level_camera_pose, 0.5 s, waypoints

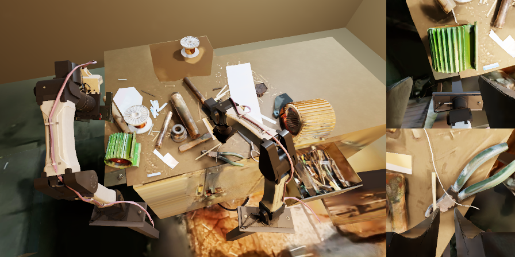R 133 804 452, 30 93 20, 59 -2 -81, 19. L -354 609 437, 2 89 45, 100 -1 -3, 87. Camera 1064, 0 84 54, 100 0 0
R533701363530593520559498419019 L412652359502589545600499497087

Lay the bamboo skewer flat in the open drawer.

R527707366531593521556500417018
